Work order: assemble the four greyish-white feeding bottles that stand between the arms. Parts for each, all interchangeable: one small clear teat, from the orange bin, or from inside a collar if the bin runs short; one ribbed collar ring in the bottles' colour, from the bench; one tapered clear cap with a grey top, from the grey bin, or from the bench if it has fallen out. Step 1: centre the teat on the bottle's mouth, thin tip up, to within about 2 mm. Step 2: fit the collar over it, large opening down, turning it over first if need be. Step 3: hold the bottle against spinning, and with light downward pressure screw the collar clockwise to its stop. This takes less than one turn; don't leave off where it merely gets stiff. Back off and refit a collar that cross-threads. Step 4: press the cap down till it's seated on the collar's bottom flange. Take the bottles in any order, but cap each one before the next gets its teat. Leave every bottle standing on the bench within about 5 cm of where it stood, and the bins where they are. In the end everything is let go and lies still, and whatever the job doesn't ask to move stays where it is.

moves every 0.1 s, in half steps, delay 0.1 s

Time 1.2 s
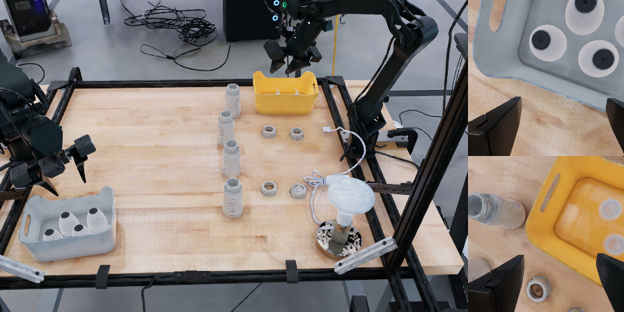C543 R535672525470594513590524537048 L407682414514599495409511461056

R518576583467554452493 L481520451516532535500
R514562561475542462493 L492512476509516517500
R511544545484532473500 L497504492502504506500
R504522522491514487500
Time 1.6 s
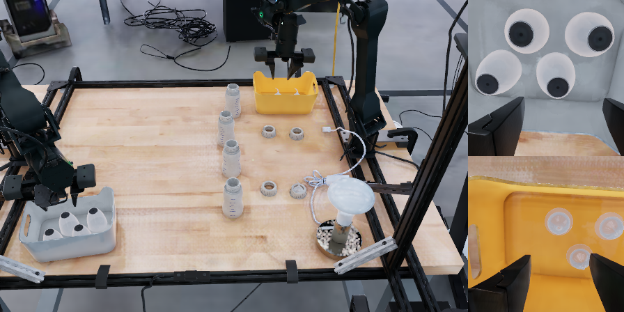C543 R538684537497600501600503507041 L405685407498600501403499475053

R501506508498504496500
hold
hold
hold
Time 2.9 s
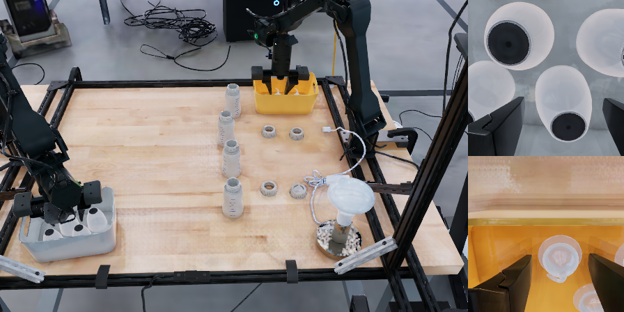C543 R538701539500600498600500503040 L405698407499600502404499474053

hold
hold
hold
R500500502500500500475 L500500500500502500460
R500500500500498498475 L500500500500500500460
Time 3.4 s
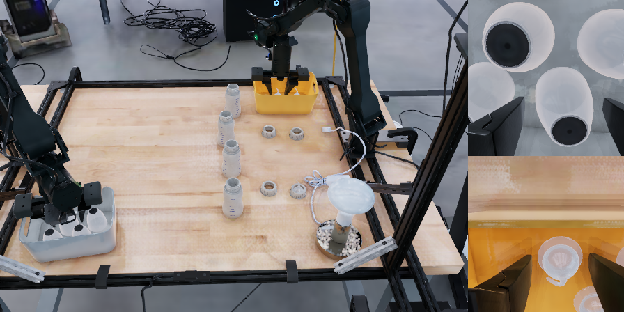C543 R538702539500600498600500503031 L405699407499600502404499474042

R502500500500500498484 L500500500500500500460
R500500500500500500493 L500500500500500500460
R500500500500500500493 L500500500500500500460
R500500498500500500493
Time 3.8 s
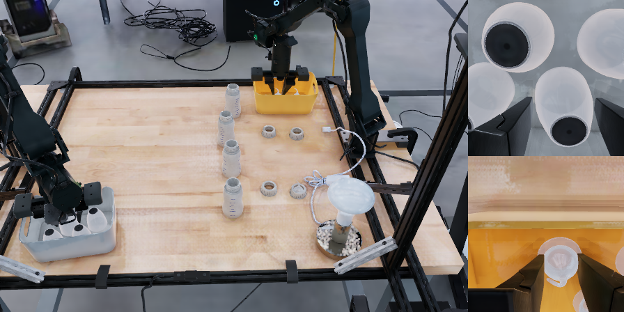C543 R538702539501600499600499503022 L405699407499600502403499474042

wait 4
R500478500 L500478500
R500456502 L500456500
R498464502 L500466500
R500488500 L500488500
hold
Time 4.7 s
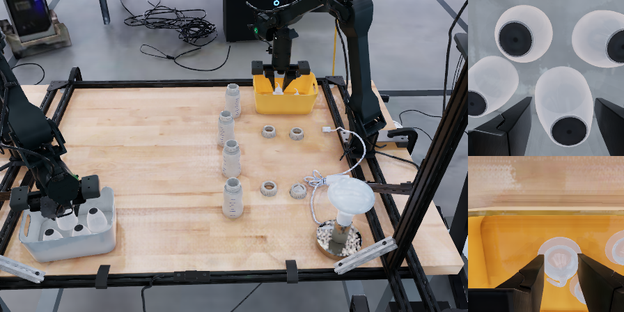C543 R538696539501600498600499503022 L405693407498600502403499474042

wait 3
L500470500502492500490
L500438500500484500490
L513412511500474500490
L522406523500466500490
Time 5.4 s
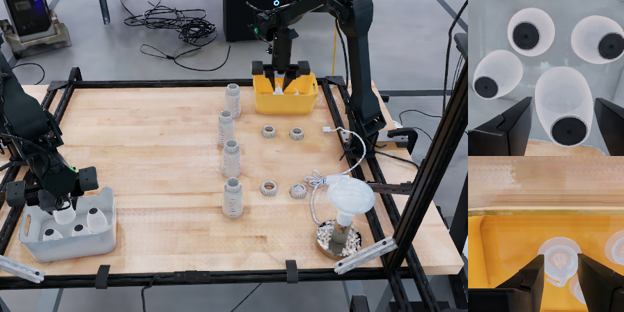C543 R538696539501600498600499503022 L406685407499600502406499467042

L553434548500462500490
L575468573500464500490
L594490588500466500490
L596496588500466500490
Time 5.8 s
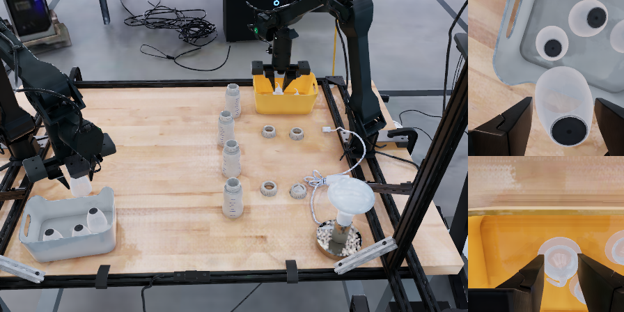C543 R538696539501600498600499503022 L420674420498600501419499442042

L598500589500464500490
L598500589500464500490
L597502592500466500490
L596504590500466500490
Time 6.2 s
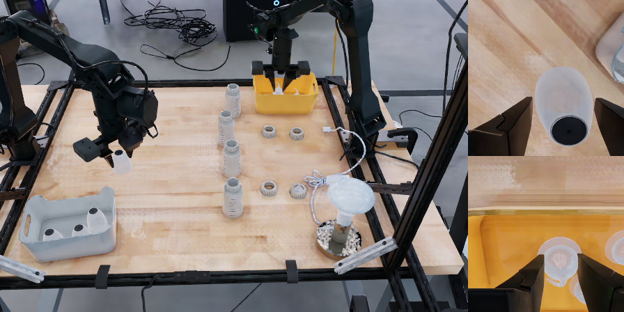C543 R538696539501600498600499503022 L437674435498600501433499425042

L596518588500466500490
L594532586500464500490
L590550584500464500490
L586562580500464498490
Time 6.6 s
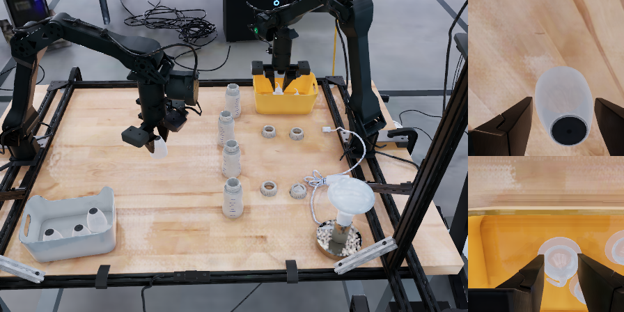C543 R538696539501600498600499503022 L458680455497600500456499410042

L569562563500470500490
L556558550500476500490
L532554528500488500490
L513552513
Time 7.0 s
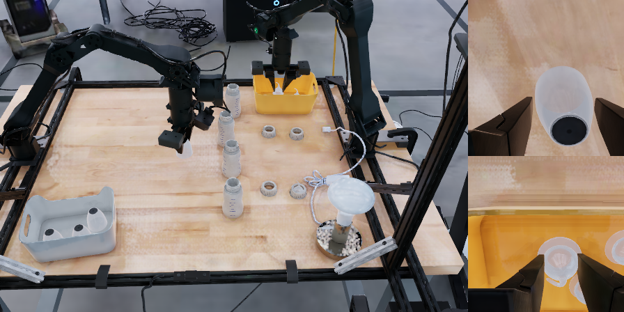C543 R538696539501600498600499503022 L469691465497600500471499404042

L502540502
L500530500
L500514500
L498506500
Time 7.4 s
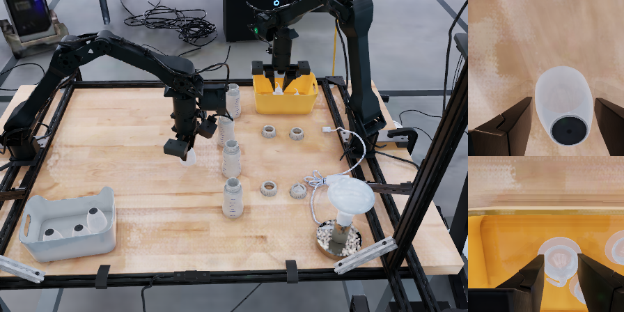C543 R538696539501600498600499503022 L470699466498600500472500404042

hold
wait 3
L500500500500500500514
L502500498500500500512
L500500500500500500511
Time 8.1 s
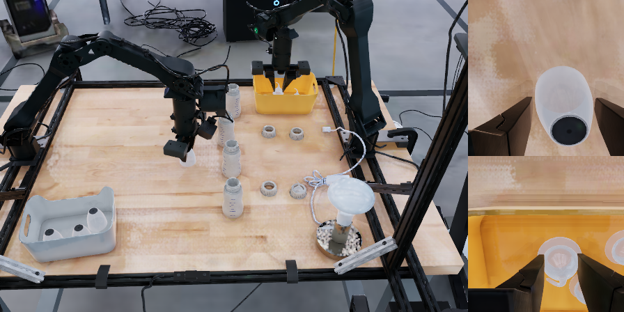C543 R538696539501600498600499503022 L469699466497600500472499404047

hold
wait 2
L500474500
L500446500
L504430502499498486500
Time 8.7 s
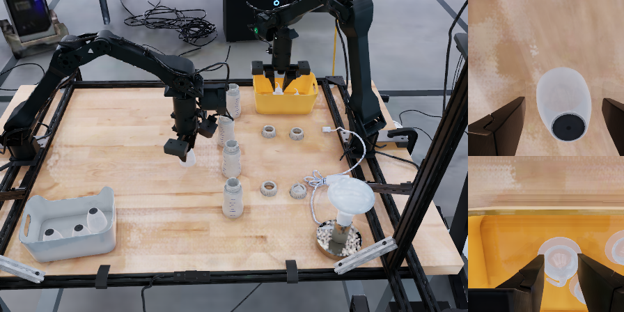C543 R538696539501600498600499503022 L470696466498600500472500404052

R500502500500500500504 L504432502500494474500
R500500500500500500490 L511456521499490462505
L517474543499488454505
R500502500500500500504 L525490574498486440507
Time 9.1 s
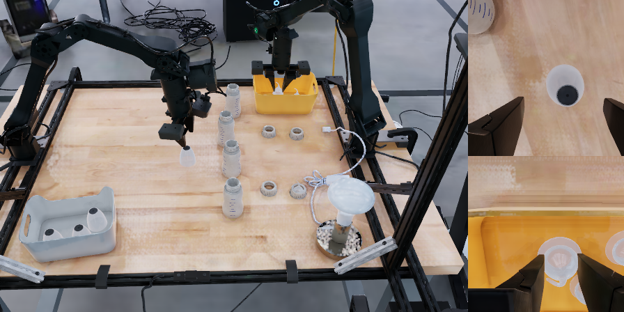C543 R538696539501600499600499503022 L472685470521598501479506402057

L532492592497486428505
L535494604494484420507
L536492608492486420505
L534494608492488420508
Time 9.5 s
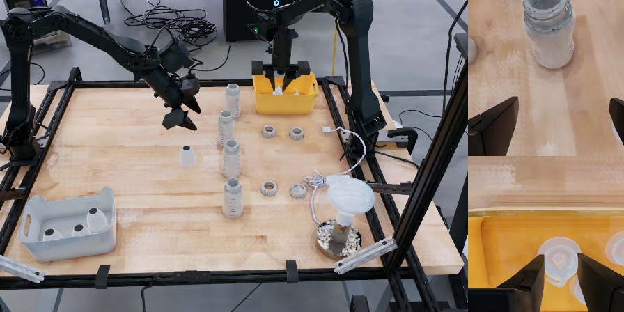C543 R538696539501600499600499503022 L478684487562578503492510401064

L535492606490488420505
L533494606489490423507
L531494602489492425505
L523494577492494442505
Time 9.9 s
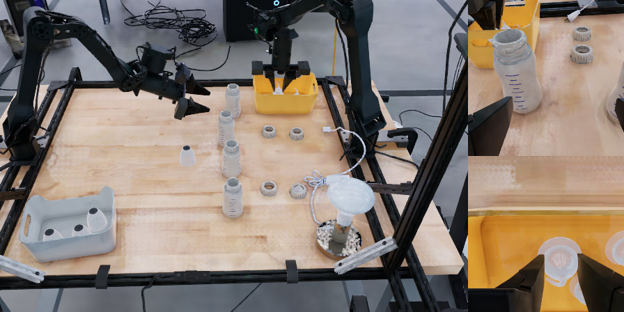C543 R538696539501600499600499503022 L485683509594535506505503400072

L516494555493496458500
L510496523497500480500
L503500508499502492500
hold
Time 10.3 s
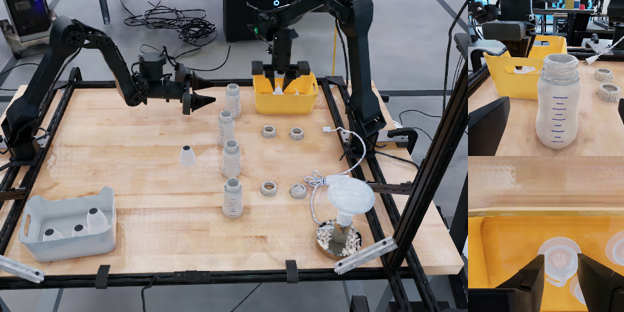C543 R538696539501600499600499503022 L488683519599511508508497400075

hold
hold
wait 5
L524514502502498502494
L549530507502498502494
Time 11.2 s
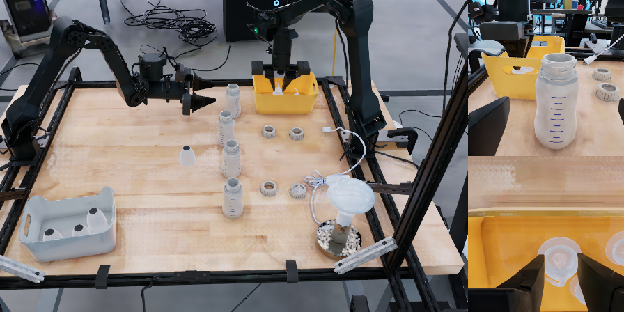C543 R538696539501600499600499503022 L489683518599511507507498400075

L563532506502500500492
L563526508502500500495
L549512507
L534508504
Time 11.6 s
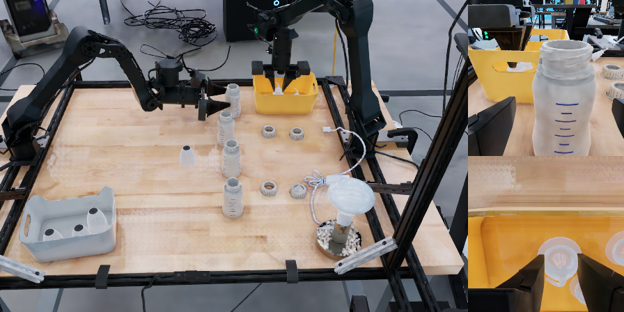C543 R538696539501600499600499503022 L501690520599511507507499400066

L516504503500498500492
L506500502500498500492
L500500500500500500495
hold
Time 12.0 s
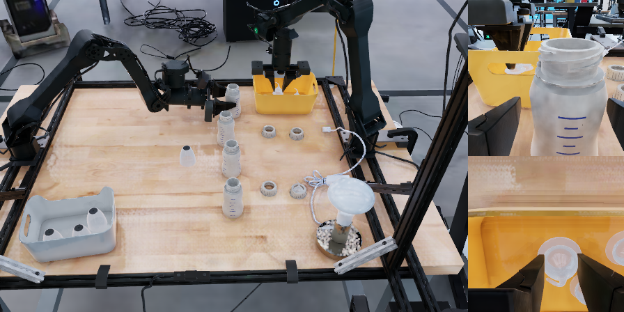C543 R538696539501600499600499503022 L503690520599511508508500400059

hold
hold
L500500500500500500460
L500500500500500500460
R500498500500500500490 L500500500500500500460
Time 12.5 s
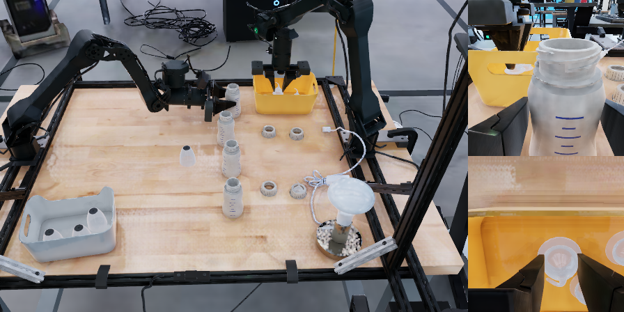C543 R538696539501600499600499503022 L503690520599511507507500400046

R500500500500500500504 L500500500500500500460
L500500500500500500460
hold
hold
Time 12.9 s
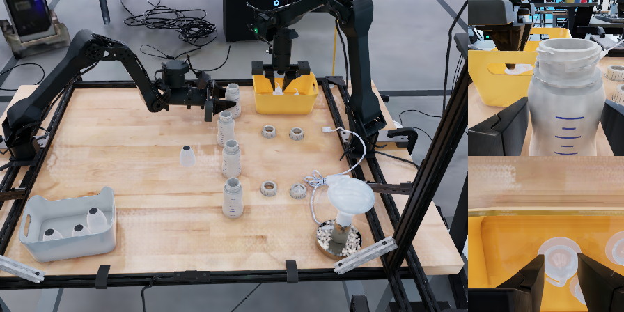C543 R538696539501600499600499503022 L503690520599511507507500400046

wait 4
R488470495500480500500
R477442488500460500490
R462410477500434500490
R454390475500422500504
R440396466500414500500
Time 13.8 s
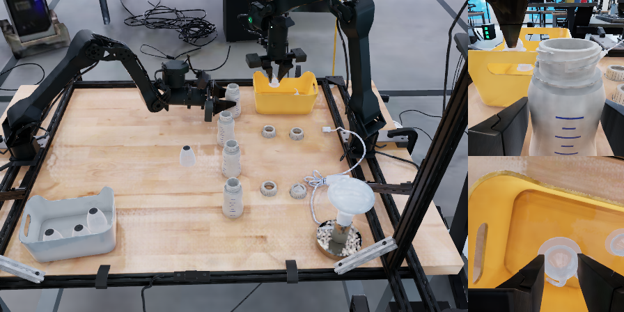C543 R532683537501600499594499534022 L503690520599511507507500400046

R429414459500412498500
R406454448500412500500
R394484439500414500500
R400504445500424500500
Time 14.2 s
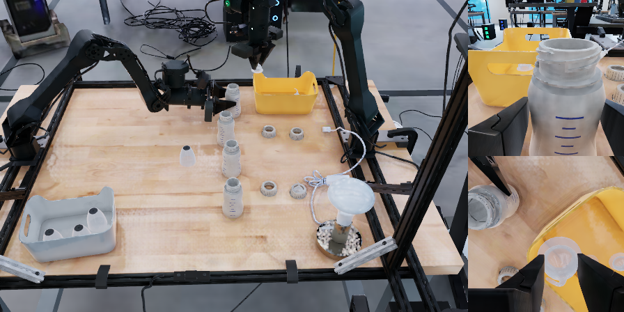C543 R516669528501600499557500582022 L503690520599511507507500400046

R412506450500432500500
R446522472500460500500
R473536486500484500500
R494528496
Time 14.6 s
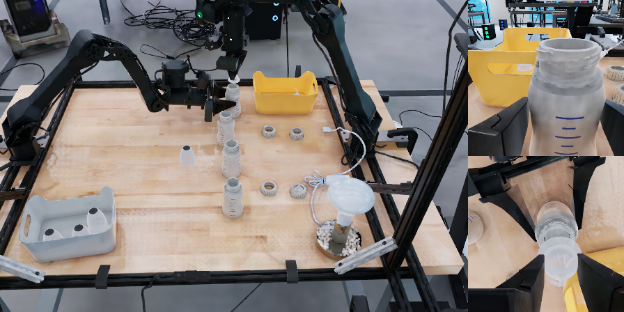C543 R502672519501600499522501598022 L503690520599511507507500400046

R498510498
hold
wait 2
R500506500
R500512500
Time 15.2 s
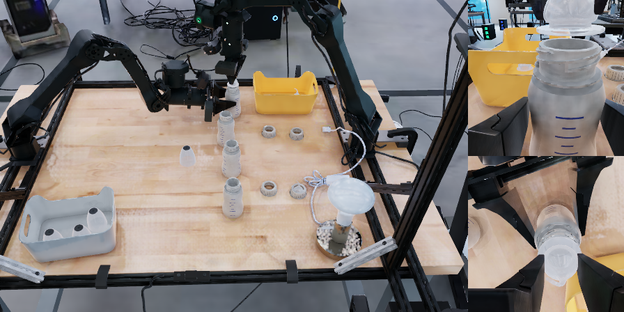C543 R501675519501600498522501598022 L503690520599511507507500400046

R500508500
R500504502
R500500502502502500516
R500500500502500500516
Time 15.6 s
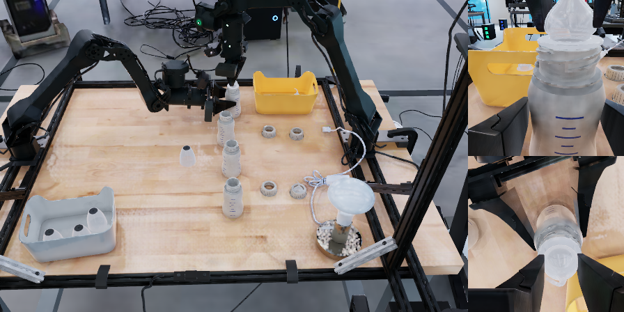C543 R501676519501600499522501598023 L503690520599511507507500400046

R500500500500500500512
hold
hold
hold
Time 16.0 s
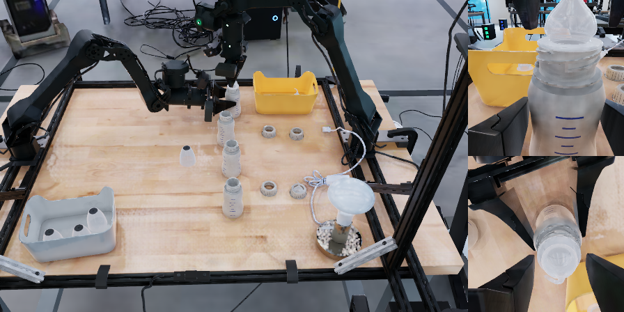C543 R501676519501600499522501597036 L503690520599511507507500400046

hold
R500470500
R500442498
R517436485500472500500
R532446472502444500500
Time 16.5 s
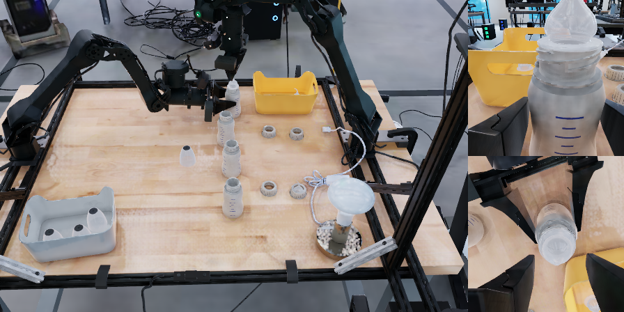C543 R502669519501600499520501598036 L503690520599511507507500400046

R549462455502414498500
R560472442500398498500
R568494439500390498506
R564508441500388500506
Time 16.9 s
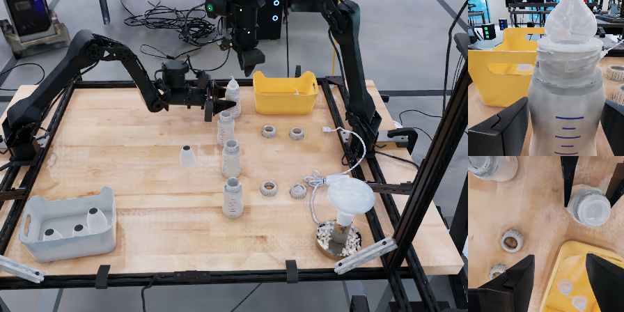C543 R512661510501600499461501592037 L503690520599511507507500400046

R553534452500390500507
R542552463500390500500
R532572472502390500505
R524580476502388500500
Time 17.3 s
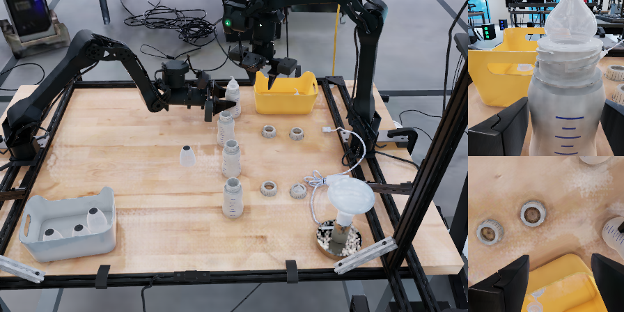C543 R523670500501600499404501529045 L503690520599511507507500400046

R525584478500390500500
R525584478500392498500
R521566483502416498500
R513546487500438500500
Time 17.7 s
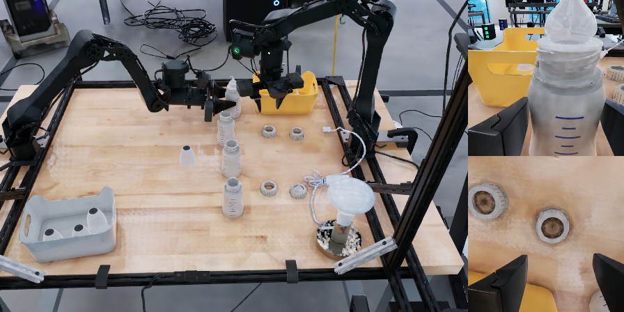C543 R527686496501600499409500459046 L503690520599511507507500400046

R506522496500472500500
R504508498500492500500
hold
hold
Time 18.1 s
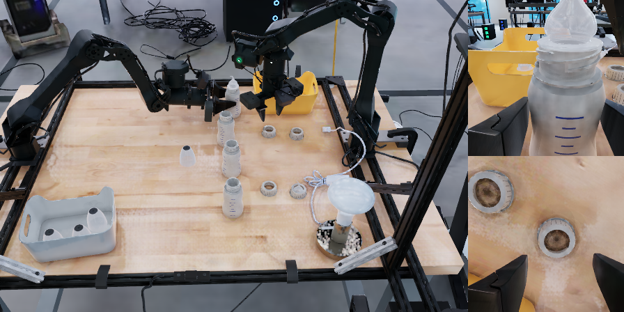C543 R529689496501600499414500449046 L503690520599511507507500400046

hold
hold
R498524502
R496548502
R496556502
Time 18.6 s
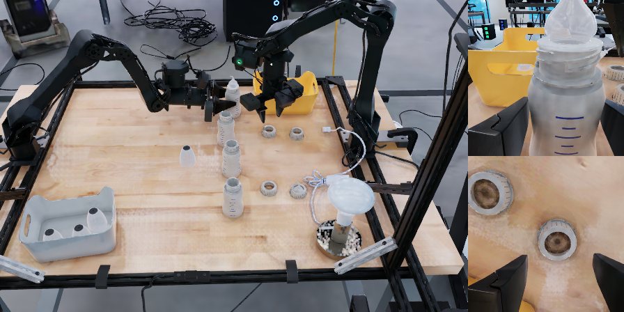C543 R528692496501600499414500449046 L503690520599511507507500400046

R498554500
R500540500
R500528500
R500514500
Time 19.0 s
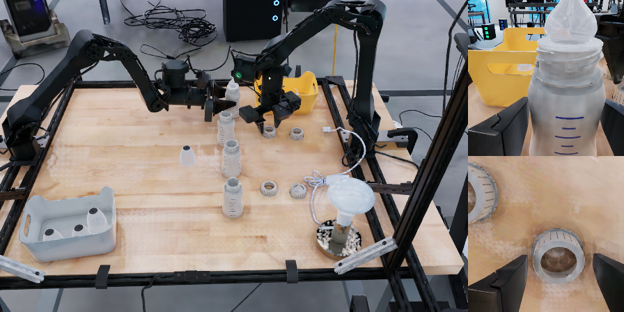C543 R528701496501600499414500449046 L503690520599511507507500400046

R502506500
hold
hold
hold
R500500500500500500460
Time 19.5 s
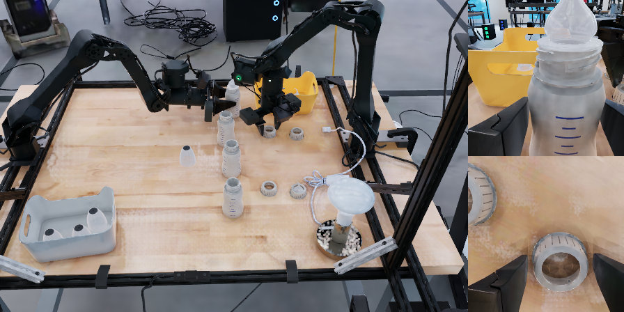C543 R528702496501600499414500449046 L503690520599511507507500400046

R500500500500500500460
R500500500500500500463
R500500500500500500463
R500500500500500500463
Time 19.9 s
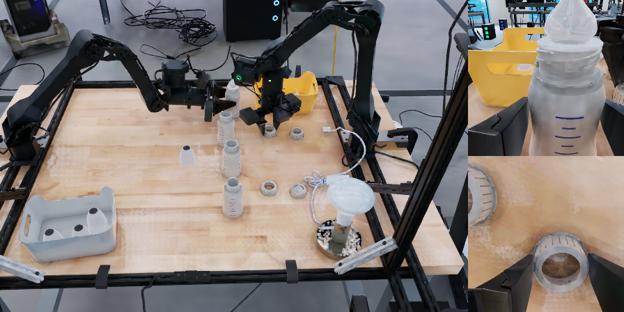C543 R528702496501600499414500449038 L503690520599511507507500400046

R500478500
R500456500
R498466500
R500488500
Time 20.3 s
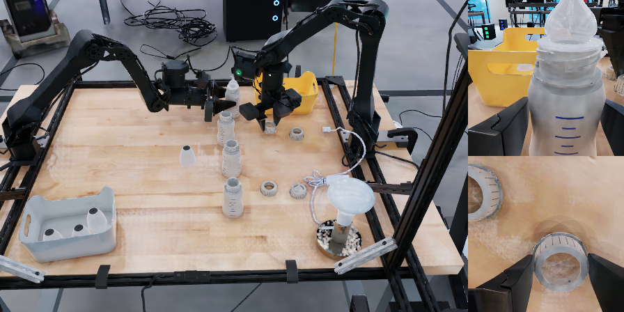C543 R528697496501600498414500449038 L503690520599511507507500400046

hold
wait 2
R494472504500498500490
R487444511500494500490
R481408517500490500490
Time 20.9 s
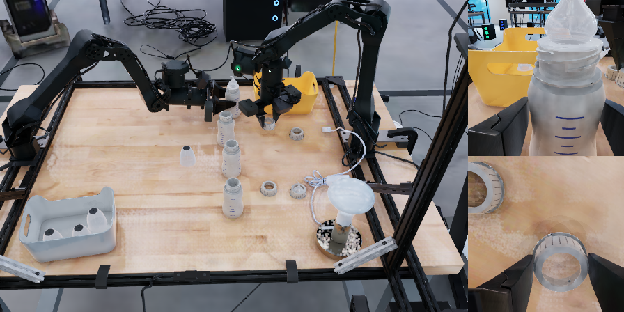C543 R527692497501600499415500447038 L503690520599511507507500400046

R477388522500488500490
R472376524500486502490
R474376524500488500490
R464400533500488500490
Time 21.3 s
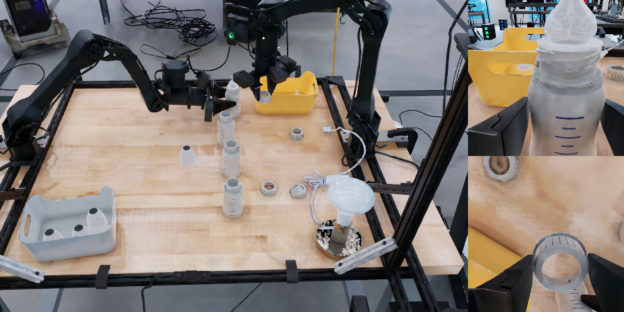C543 R521668502501600499420500440038 L503690520599511507507500400046

R455422541500488500490
R436466559500488500490
R423494571500488502490
R428524567500490500490
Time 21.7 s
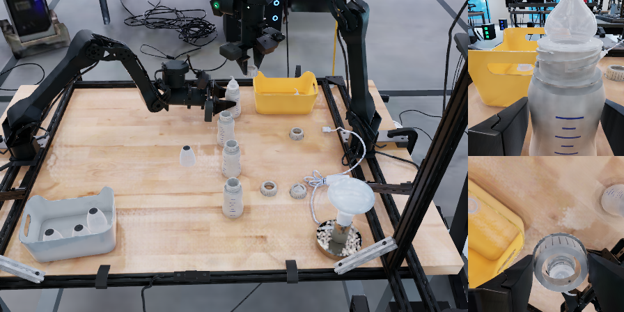C543 R511659511501600499424500435038 L503690520599511507507500400046

R440534556500490500490
R466544530
R485548513
R496548504
